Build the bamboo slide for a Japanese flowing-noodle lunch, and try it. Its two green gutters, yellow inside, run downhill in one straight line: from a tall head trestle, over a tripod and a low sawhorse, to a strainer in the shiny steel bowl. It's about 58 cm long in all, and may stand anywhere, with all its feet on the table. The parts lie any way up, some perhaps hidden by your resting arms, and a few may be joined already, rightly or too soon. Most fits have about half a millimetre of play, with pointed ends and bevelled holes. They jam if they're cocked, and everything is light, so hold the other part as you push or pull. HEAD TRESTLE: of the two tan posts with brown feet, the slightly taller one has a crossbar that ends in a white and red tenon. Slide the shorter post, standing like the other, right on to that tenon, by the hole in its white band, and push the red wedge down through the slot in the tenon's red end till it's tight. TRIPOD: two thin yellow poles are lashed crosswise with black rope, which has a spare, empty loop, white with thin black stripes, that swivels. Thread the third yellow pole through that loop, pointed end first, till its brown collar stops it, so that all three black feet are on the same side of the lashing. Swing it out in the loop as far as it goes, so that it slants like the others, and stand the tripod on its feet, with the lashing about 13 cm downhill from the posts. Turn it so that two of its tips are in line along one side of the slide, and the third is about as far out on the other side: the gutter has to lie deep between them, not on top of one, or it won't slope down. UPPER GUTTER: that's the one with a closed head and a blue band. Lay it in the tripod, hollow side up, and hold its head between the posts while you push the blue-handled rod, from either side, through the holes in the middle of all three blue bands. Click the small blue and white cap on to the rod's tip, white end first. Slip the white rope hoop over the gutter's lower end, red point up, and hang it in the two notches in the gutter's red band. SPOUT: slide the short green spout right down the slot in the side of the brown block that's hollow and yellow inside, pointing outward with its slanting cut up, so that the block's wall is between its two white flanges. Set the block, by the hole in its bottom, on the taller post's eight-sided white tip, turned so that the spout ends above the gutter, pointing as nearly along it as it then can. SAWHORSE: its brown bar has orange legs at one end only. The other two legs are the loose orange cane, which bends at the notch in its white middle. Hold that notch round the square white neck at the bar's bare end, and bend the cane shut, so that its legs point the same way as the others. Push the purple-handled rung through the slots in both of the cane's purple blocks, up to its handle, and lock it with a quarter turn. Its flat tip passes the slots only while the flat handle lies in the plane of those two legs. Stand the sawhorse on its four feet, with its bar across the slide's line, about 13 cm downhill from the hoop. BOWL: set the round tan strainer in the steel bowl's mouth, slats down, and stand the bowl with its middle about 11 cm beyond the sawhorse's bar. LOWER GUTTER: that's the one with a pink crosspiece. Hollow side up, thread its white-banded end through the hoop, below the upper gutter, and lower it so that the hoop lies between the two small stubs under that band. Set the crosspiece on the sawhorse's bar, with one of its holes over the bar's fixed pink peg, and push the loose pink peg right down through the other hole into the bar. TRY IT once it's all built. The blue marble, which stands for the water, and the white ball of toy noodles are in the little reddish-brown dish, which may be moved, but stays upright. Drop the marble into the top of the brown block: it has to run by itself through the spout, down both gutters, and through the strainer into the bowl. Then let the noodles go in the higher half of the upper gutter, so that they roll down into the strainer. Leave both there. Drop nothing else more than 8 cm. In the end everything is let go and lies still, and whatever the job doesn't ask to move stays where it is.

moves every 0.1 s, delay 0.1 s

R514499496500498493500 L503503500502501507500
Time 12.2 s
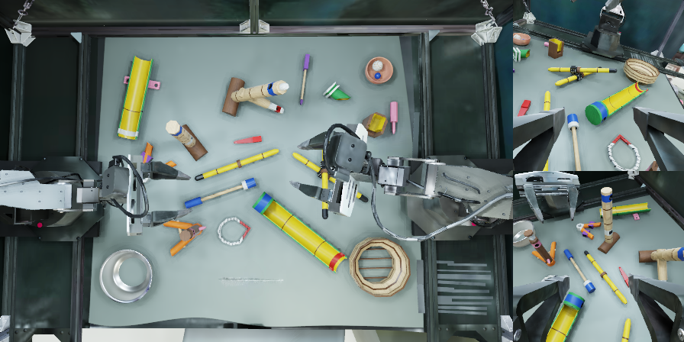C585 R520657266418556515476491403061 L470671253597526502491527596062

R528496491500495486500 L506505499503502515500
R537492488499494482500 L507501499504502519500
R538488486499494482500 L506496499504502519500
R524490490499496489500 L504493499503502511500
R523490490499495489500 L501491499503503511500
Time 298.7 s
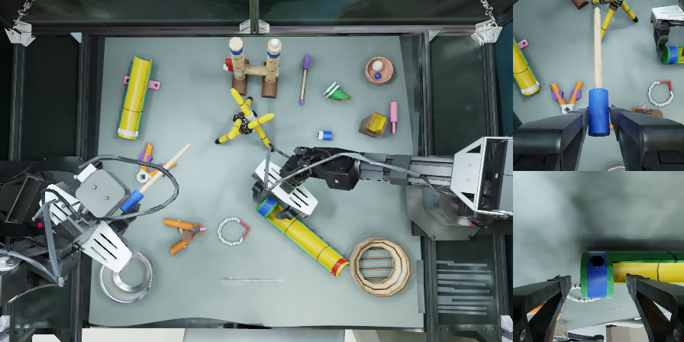C585 R508707243468587462422499563044 L450646250530588536424499565017

R500500500500500500460 L504490500501501497490
R500500500500500499471 L504489501501500497490
R500499499500500500470 L505490501501501497490
R500499499500500500470 L505490501501501496490
L505490501501501496490
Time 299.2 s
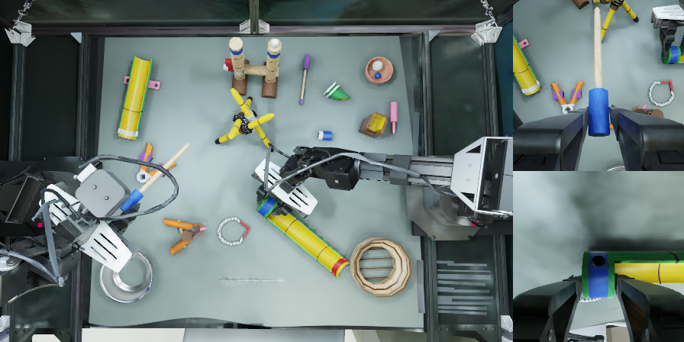C585 R508707244468587462422499563030 L450646250530588536424499565017

L505490501501501496490
L505490501501501496490
L505490501501501497490
L504490501501501497490
L504490501501501497490
L505490501501501496490
L505490501501501496490
L505490501501501496490
L504490501501501497490
L504490501501500497490
L504490501501501497490
L505490501501501496490
L505490501501501496490
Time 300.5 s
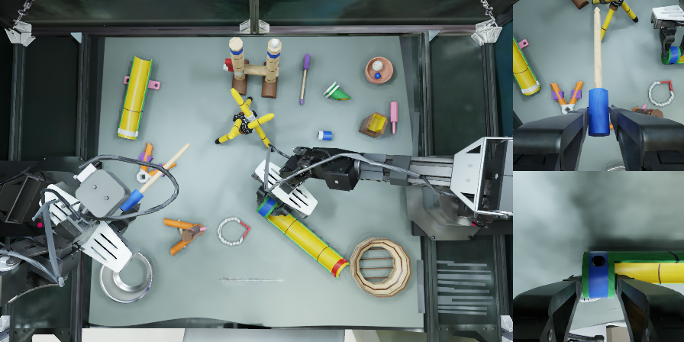C585 R508707243468587462422499563030 L450646250530588536424499565017

R500488500 L505489501501501496490
R500475500 L505490501501501496490
R496457499499500501490 L505490501501501496490
R492447499 L505490501501501496490
R491438502 L504490501501500497490
R491434504 L504490501501500497490
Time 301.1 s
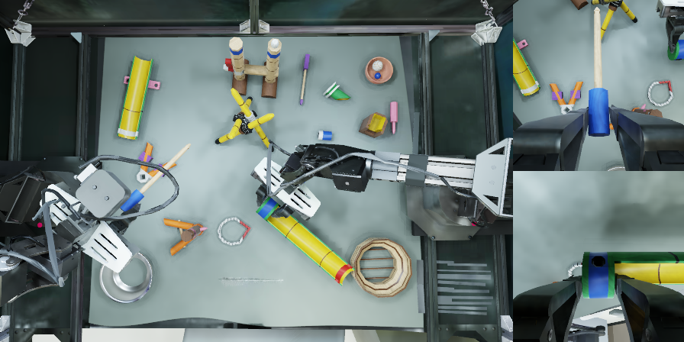C585 R507691243469587461423501564030 L450646250530588536424499565017

R491435515501503502490 L504491500500501497490
R490438526502507502490 L504492500500501497490
R487447542503513501490 L503493500
R484455553504517501490 L503492500
R486467553504517502490 L503492500
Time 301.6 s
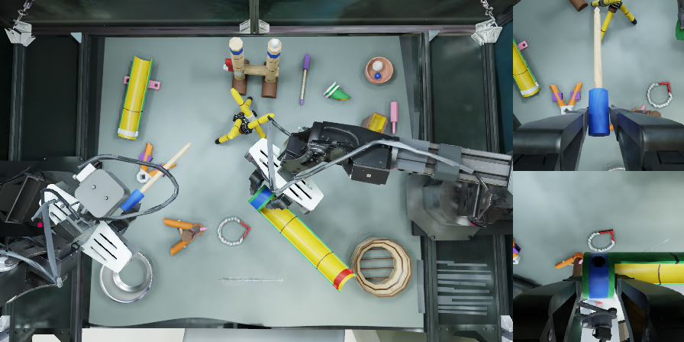C585 R502668254464588467432500573030 L450645250530588536424500565017

R488476548504515502490 L503493501
R489481544503514501490 L503493500
R491489532502509500490 L503492500
R493492532502509500490 L503493500
R493492537502511501490 L503492500
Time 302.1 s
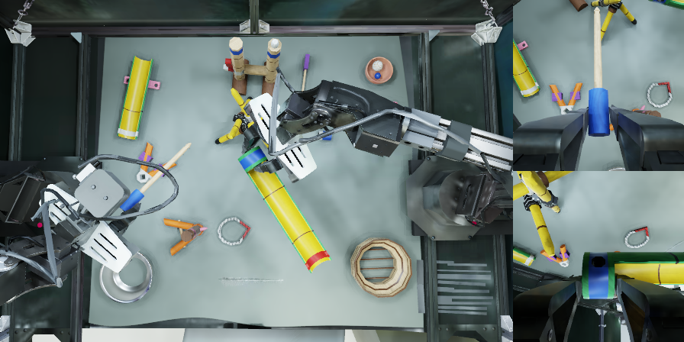C585 R498660271458588479448496585030 L450645250531588536424500565017

R492490543502514501490 L503492500
R493493535502511501490 L503493500
R495494535502510500490 L503493500
R495492538502511501490 L503493500
R496491544502513501490 L503493500
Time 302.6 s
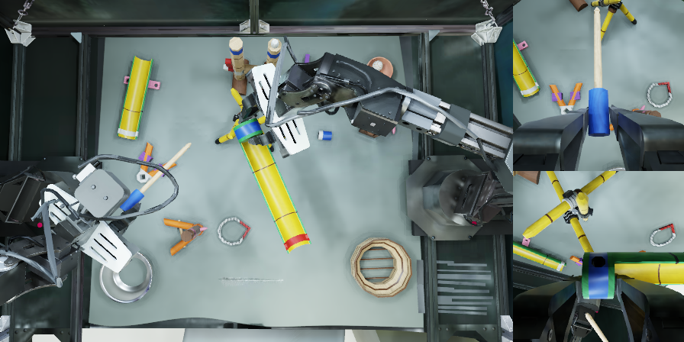C585 R496657284455588487462494592030 L450645250531588536424500565017

R498494536501510501490 L503493500
R499493535502510501490 L503493500
R499492538502512501490 L502496500
R499491544502514502490 L501498500
R500494535502510501490 L501498500
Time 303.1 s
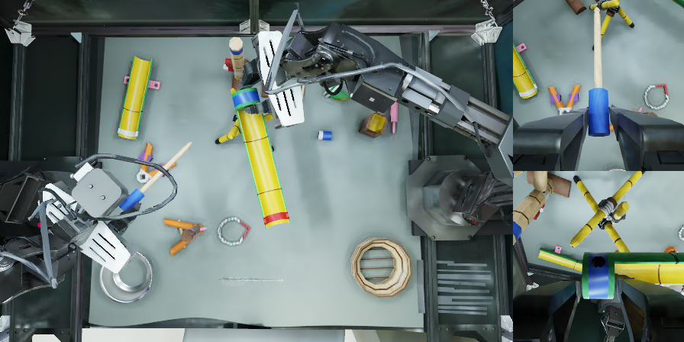C585 R496654299452588497478491597030 L451644250532588536424501565017

R502493536502510501490
R503492538502511502490
R504491542502513502490 L500498500
R504493536502510501490
R504493531502509501490
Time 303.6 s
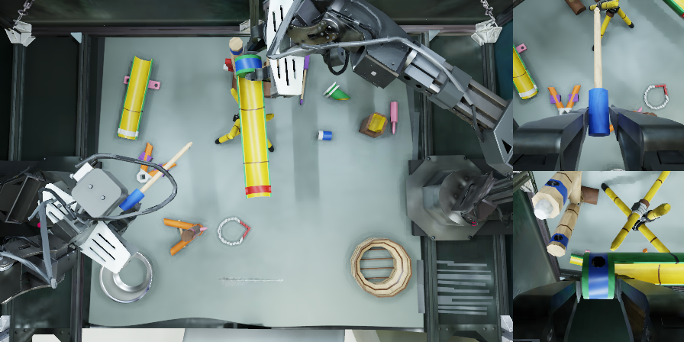C585 R497651314451587507494489599030 L451644250532587536424501565017

R503496527501508501490
R503495526501507502490
R504496524502507502490
R504496521502506501490
R502497517501505501490
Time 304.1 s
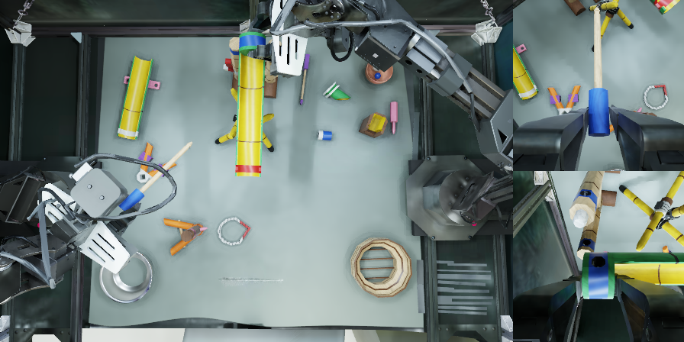C585 R499650322452587512504488599030 L451644250533587536424501565017

R501497513501503501490
R501500511
R501503510
R501505511501502501490
R502507510
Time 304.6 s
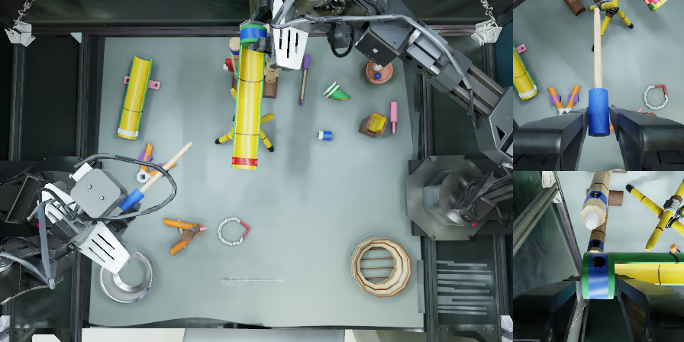C585 R499650324451586514507488599030 L451644250533587536424501565017

R503508509
R502506506
R502504506
R502504505
R501504505
R502504505
R502504505
R502504505
R501504505
R501504504
R502504504
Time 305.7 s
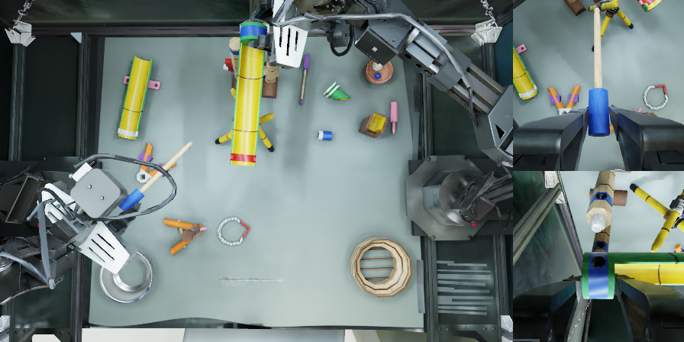C585 R499651325451586515508487599030 L451644250533587536424501565017

R501503503
R501502503
R501502503
R501502503
R501501502
R501502503
R501502503
R501502503
R501502503
R501502503
R501502503
R501502502
R501501502
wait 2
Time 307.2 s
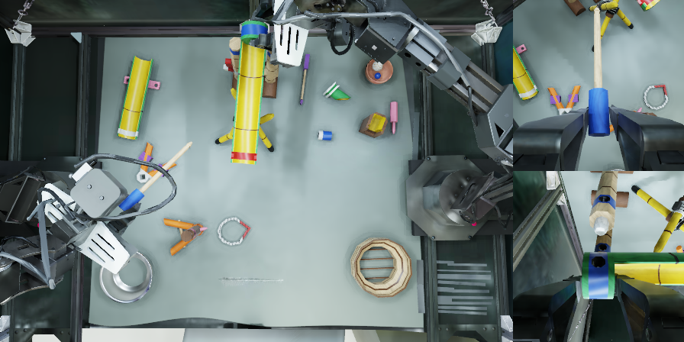C585 R499652326451586515508487599030 L451644250533587536424501565017

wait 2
R500502499
R500504499
R501505500
R501505500
R501504499
R501503500
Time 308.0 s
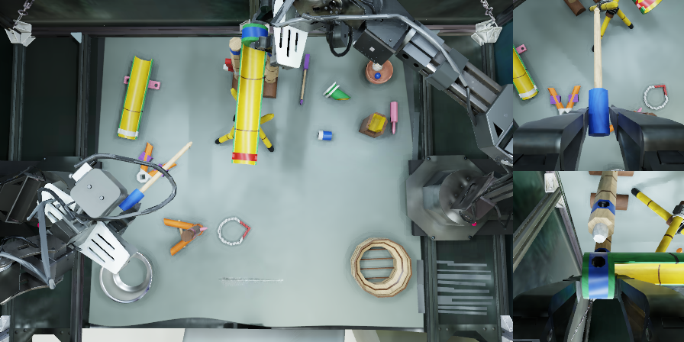C585 R499655326452586514508488599030 L451644250533587536424501565017

hold
R501498500
R501497500
R501496499
R501496500
R501496500
R501496499
R501496500
R501495500
R500495500
R501495500
R501495500
R500495500
R501497500 L512496509502498495490
R501500500 L524492518504497490490
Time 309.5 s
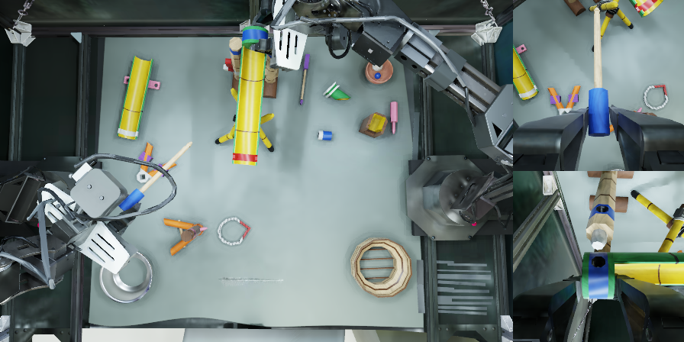C585 R499656326452586514507488599030 L452643250534587537424502565017

R500503500 L531491523505496487490
R501502500 L533489527505496487490
R501502500 L533488529506496486490
R500504500 L531487530506496486490
R501503500 L530485530507497486490
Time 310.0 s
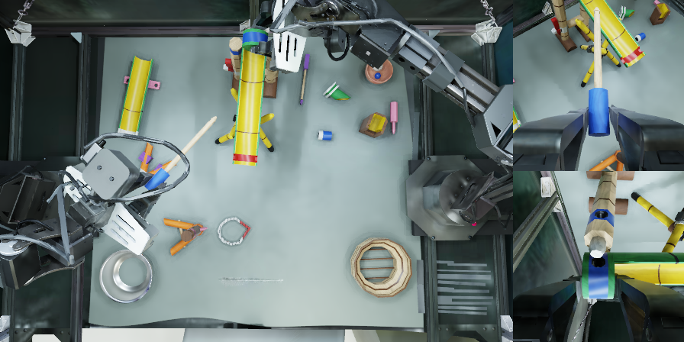C585 R499659326452586514507488599030 L465638261548575545423512563017

R501503500 L529484531507497487490
R500503500 L528484532507497487490
L519489523505498492490
R500500500 L517487523506498492490
R501503499 L520483526507499490490
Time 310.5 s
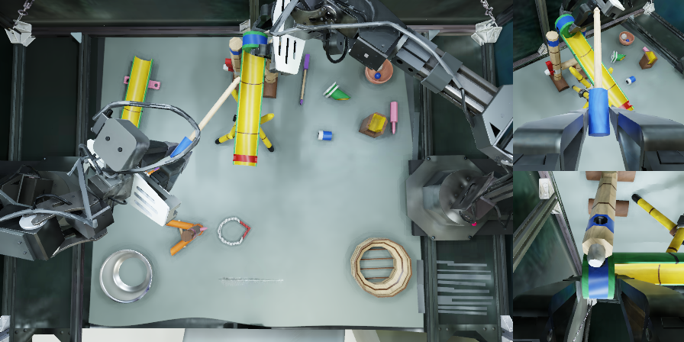C585 R499661326451586514507488599030 L475633272557562553424518562017

R501504500 L523479532508499488490
L516485525506499491490
R501501500 L515485524507500492490
R501503501 L516482527509501491490
R501504501 L519479533510501489490
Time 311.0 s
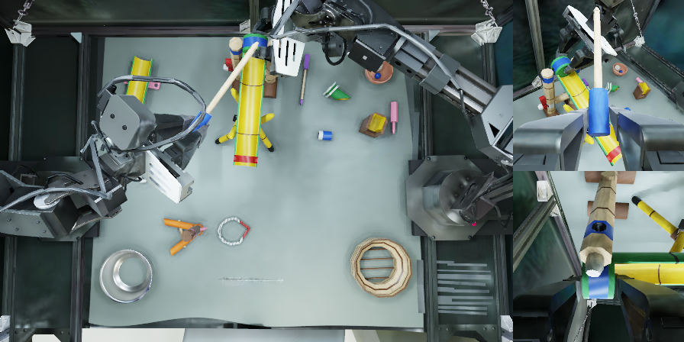C585 R499664326451586514507488599030 L484625284566545559427521565017

R500505500 L518478537511501490490
R500505500 L517477536512502491490
R500506500 L516477534512502491490
R500504500 L515477534513504491490
L514477535514505492490
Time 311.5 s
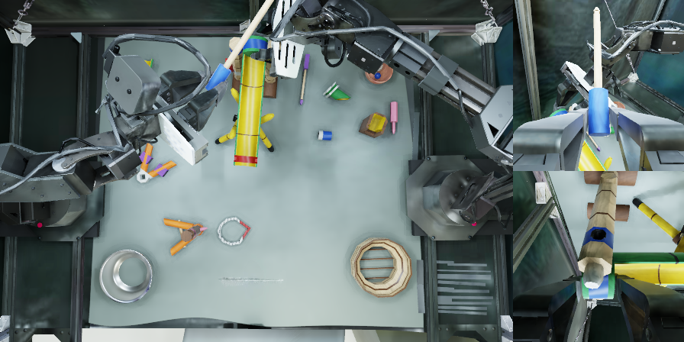C585 R500666326451586515508487599030 L491617297573527563432518571017

L511480531512505494490
L509482532513506496490
L510481534516508496490
L506485527512506497490
L503492528512508500490
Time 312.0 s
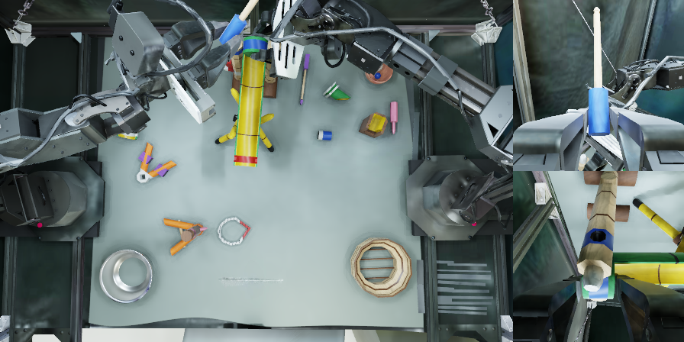C585 R500666326451586515508487599030 L495610311580509560440506580017

L503495529514511502490
L497503534514513505490
L492510536514514507490
L487517530510514507490
L484521526505514508490
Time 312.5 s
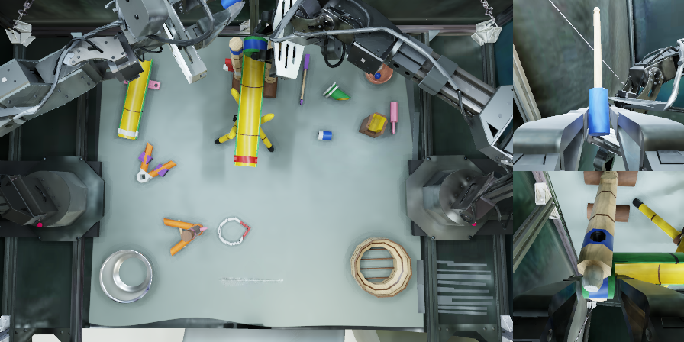C585 R500666326451586515508487599030 L495614324590508544458482589017

L486517517503510507490
L483520514501508508490
L481521512500509508490
L479522512500509508490
L474523513498507509490
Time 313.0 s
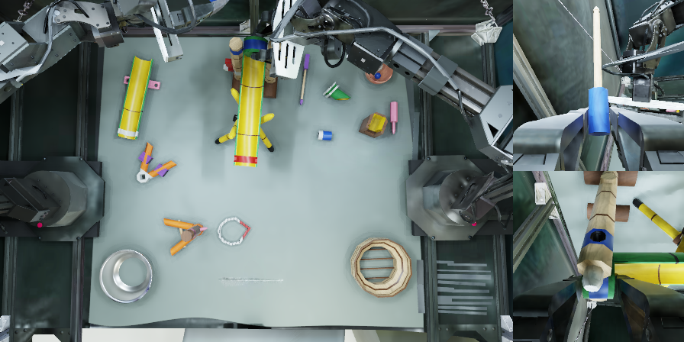C585 R500666326451586515508487599030 L488626330593520529476474594017

L473523510497507509490
L472526509496508509490
L480515507497505505490
L479514505496504505490
L475516504495504506490
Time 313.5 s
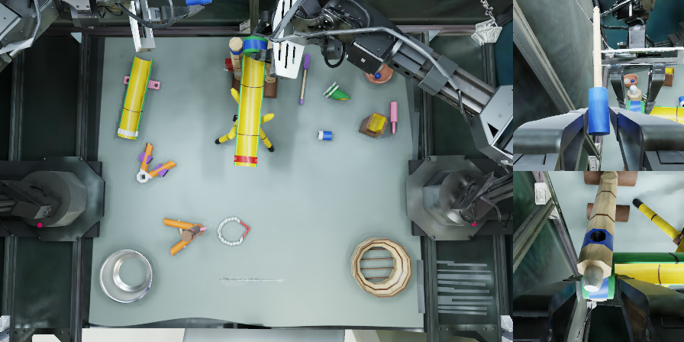C585 R500666326451586515508487599030 L478637333592535518490475596017

L470521503493505508490
L477513505495503505490
L477512502495503504490
L474514500494503505490
L468519500492504506490
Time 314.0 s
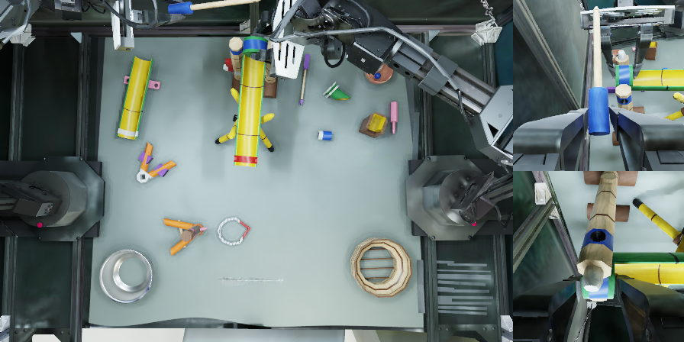C585 R500666326451586515508487599030 L468646333588547508501481598017

L476513501494502504490
L476514499493502504490
L474517496492502505490
L471519495491502505490
L476514497492501503490
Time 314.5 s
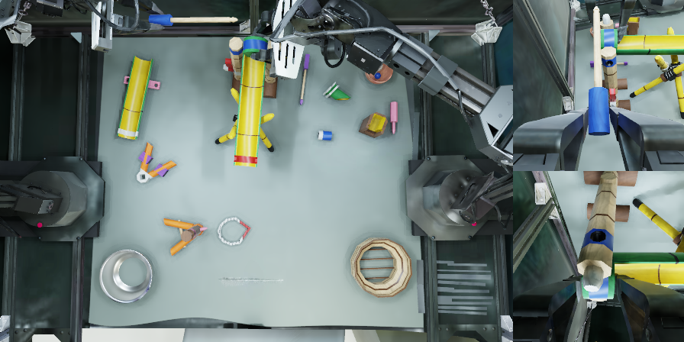C585 R500666326451586515508487599030 L456655333583556498508490599017

L483515495493501502490
L489516494494500501490
L491516494495500501490
L492513496496500500490
L493511496496500499490
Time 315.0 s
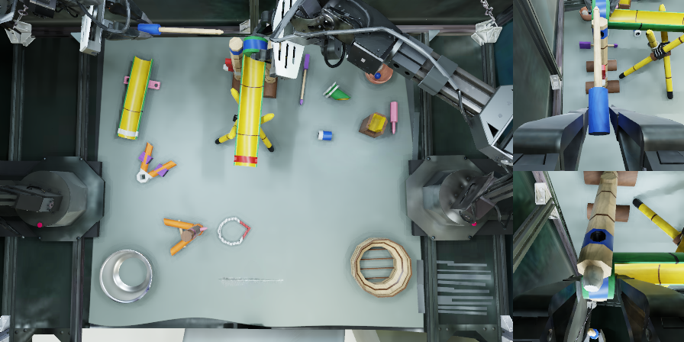C585 R500666326451586515508487599030 L450662332580560493511497599017

L494508497496499499490
L500505497497499499490
L504503496
L507503496
L509503495498499498490
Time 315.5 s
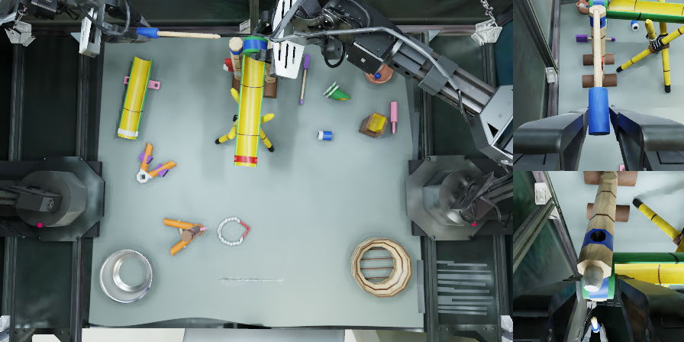C585 R500666326451586515508487599030 L450665332579560492511499599017

L508503494498499498490
L506501495498499498490
L504499496498499498490
L503498497498499497490
L502498497498499497490
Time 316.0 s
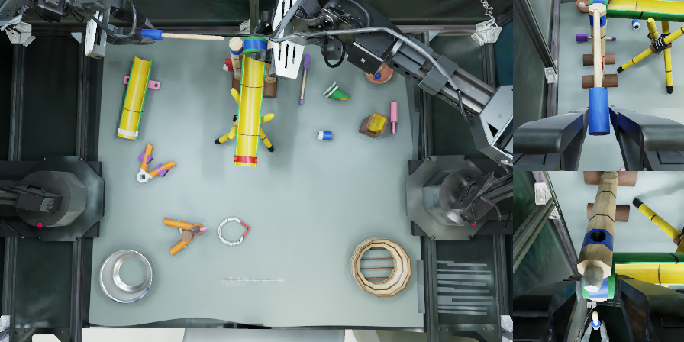C585 R500666326451586515508487599030 L451666332579561492511499599017

L502499496498499498490
L502498496498499498490
L502498497498499498490
L502498497498499498490
L502498496498499498490
L502498497498499498490
L502498496498499498490
L502498497498499498490
L502498497498499498490
L502498496498499498490
L502497496498499498490
L502498496498499498490
L502498496498499498490
L502498496498499498490
L502497497498499498490
L502497496498499498490
L502497496498499498490
L502498497498499498490
L502497496498499498490
L502497497499499498490
L502498496498499498490
L502497496498499498490
L502498497498499498490
L502497497499499498490
L501500496498498498490
L499502496498497499490
L498502496498497499490
L497502496498497499490
L498499496
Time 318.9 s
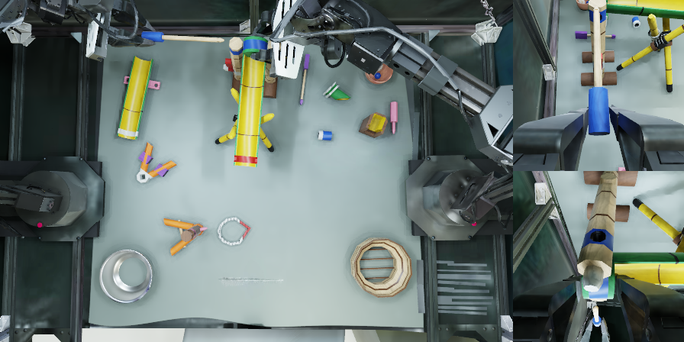C585 R500666326451586515508487599030 L451668331579561492510500599017

L499498497
L501494498499499497490
L503492498500500497490
L504490499500500497490
L505488500500500496490
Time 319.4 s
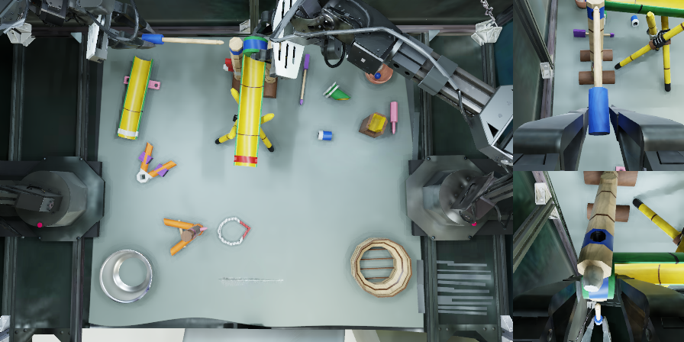C585 R500666326451586515508487599030 L451668330579561491511501599017

L504489500500500496490
L503491501500499497490
L503492501
L503492501
L503492501
L503493500
L503493500500499497490
L503494500
L503493500
L503494500
L503493500
L503493500
L503493500
L502494500
L501495500500498498490
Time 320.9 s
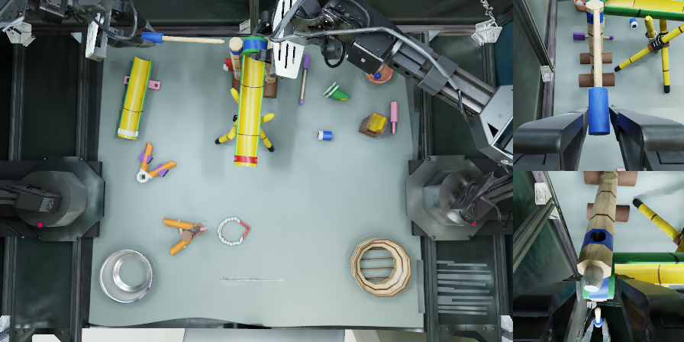C585 R500666326451586515508487599030 L451667331579560491511501599017

L499497501
L498498501500497499490
L498498500
L499497499
L499496498
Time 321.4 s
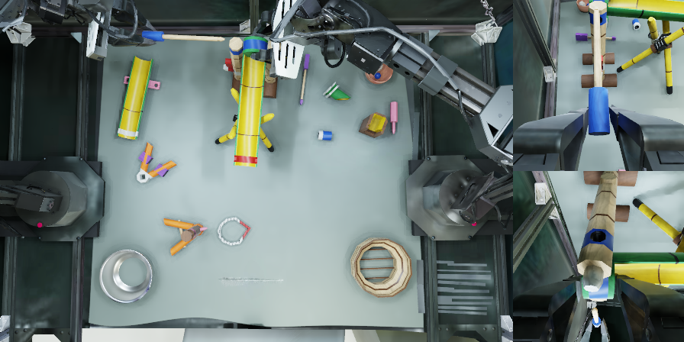C585 R500666326451586515508487599030 L451667331579560492510500599017

L501496497499499498490
L502495497
L502494497499500498490
L502494497
L502495498
L502495499
L502495499
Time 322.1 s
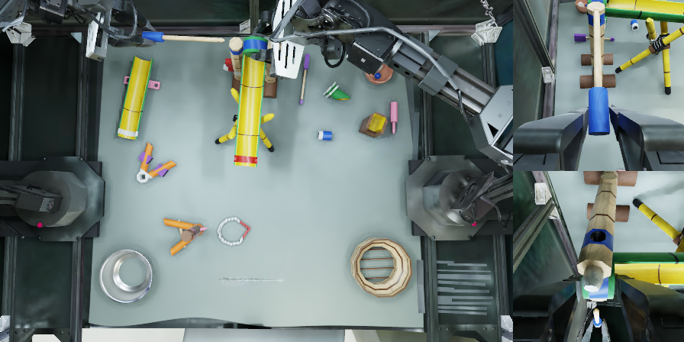C585 R500666326451586515508487599030 L451667331579560491511500599017

L501495499
L502495499
L502495499
L502495499
L502495499
L502495499
L501496499
L501496500
L501496499
L501496499
L501496499
L501496499
L501496499
L501496499
L501496499
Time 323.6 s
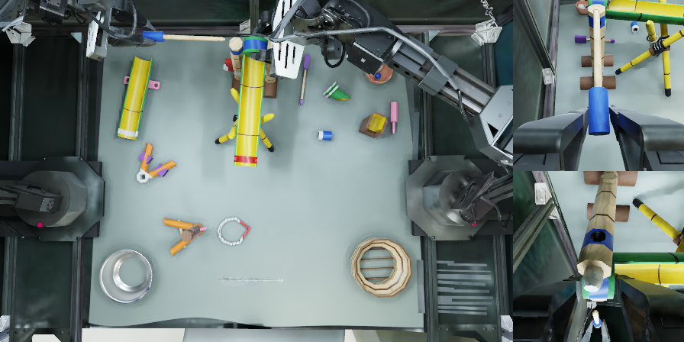C585 R500666326451586515508487599030 L452666331580559491510501599017

L500496499
L500497499
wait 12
R500500500501501500490 L502501499501500501490
L504502498501501503490
L506502498502501504490
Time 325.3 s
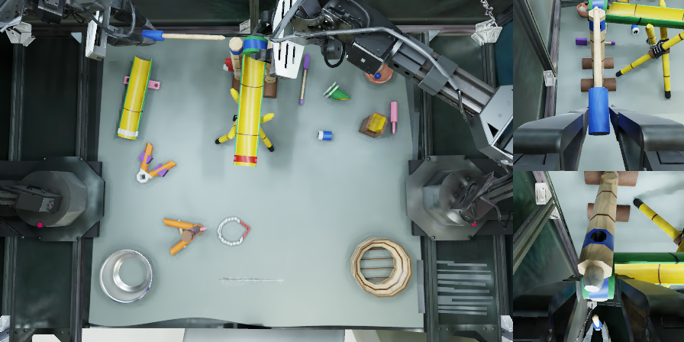C585 R500666327451586516508487599030 L452666330580560492510500600017

L508503497502501504490
L508501498503501504490
R500499498 L507500499503501504490
R499498498 L505499500502501503490
R499498498 L503498502
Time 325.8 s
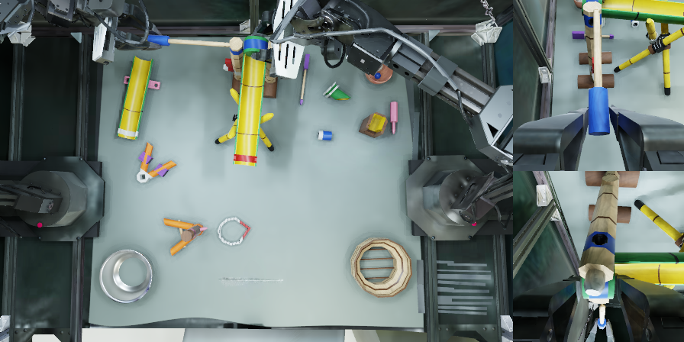C585 R500667327451586516509487599030 L454667329577564492510500599017

R500497499 L502498502
R500497499 L502499502
R500497499 L502498502
R499498499 L502498502
R499496499 L502498502
R500497499 L502498503
R500497500 L502498503
R500497500 L502499502
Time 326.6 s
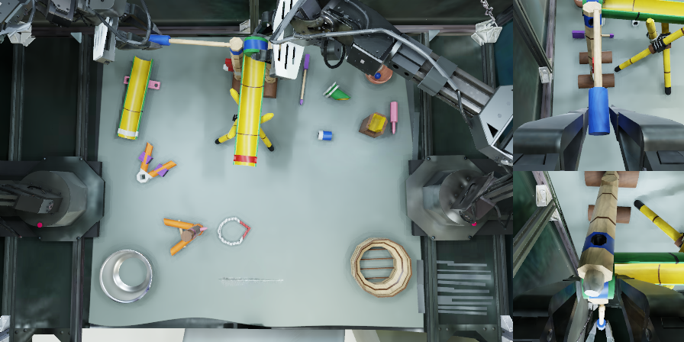C585 R500667327452586516509487599030 L454666329576564492511499599017

R500497500 L502499502
R500497500 L502499502
R500498500 L502499502
R500497499 L501499502
R499498499 L501499502
R499498499 L501499502
R499496499 L501499502
R500498500 L501499502
R500497500 L501500502
R500497500
R500498500
R499496499
R500497500
R500498500
R500498500
R500498500
R500498500
hold
R500498500
R500498500
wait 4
L497502501501500501490
L496505501
L494507501501499502490
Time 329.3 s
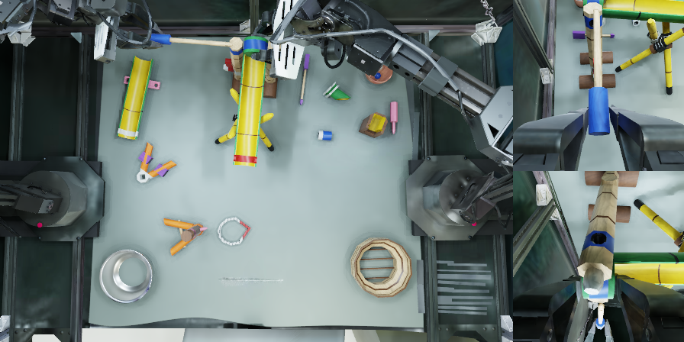C585 R500667326451586516508487599030 L455666330576565493511498599017

L491509501501499503490
L492509499500499503490
L494507498
L497503497
L500500496498500500490
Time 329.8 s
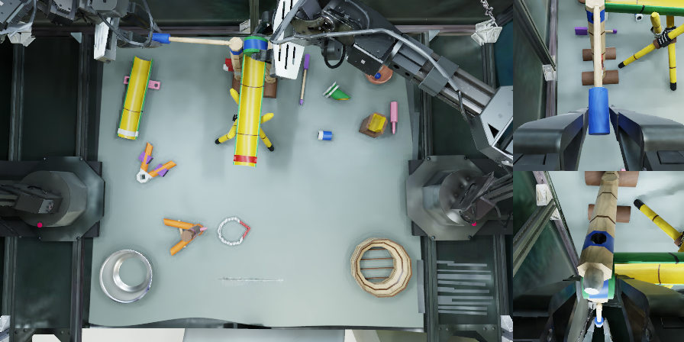C585 R500667326451586516508487599030 L454667330575566494511496599017

L501497496498500498490
L503495497498500497490
L503496498
L501498498
hold
